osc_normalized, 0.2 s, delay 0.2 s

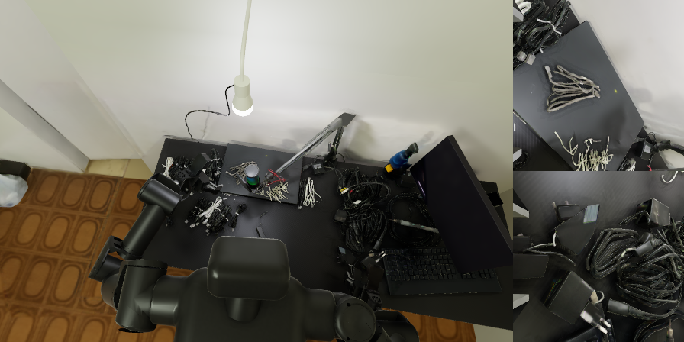R 136 -410 63, 57 -7 -82, -13 -99 0, 73. L 463 173 156, 50 -50 -71, -71 -71 0, 107. Camera 4 -14 1261, 41 2 -91, 9 -100 2

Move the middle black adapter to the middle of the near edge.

[0.025, -0.008, -0.070, 0.000, 0.000, 0.000, -0.37, 0.000, 0.000, 0.000, 0.000, 0.000, 0.000, -1.00]
